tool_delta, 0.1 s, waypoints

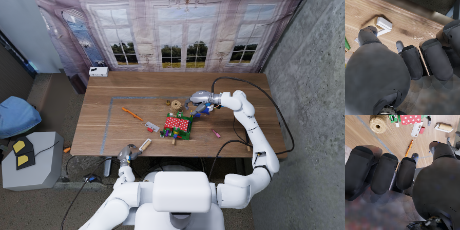R 107 1012 584, -28 95 -15, 50 1 -86, 26, tips -65 -142 233, -61 -175 232, -26 -135 139, -12 -144 129, 5 -151 122. L -218 1296 449, 46 84 28, -77 22 60, 44, tips -72 142 219, -72 195 219, -32 147 125, -13 153 117, 9 153 118. Camera 1335, 1 88 48, 100 -1 0

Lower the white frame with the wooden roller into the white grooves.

R500500500500500500503t500500500i500500500r500500500 L500498515500500499503t500501500i500499500m500500500
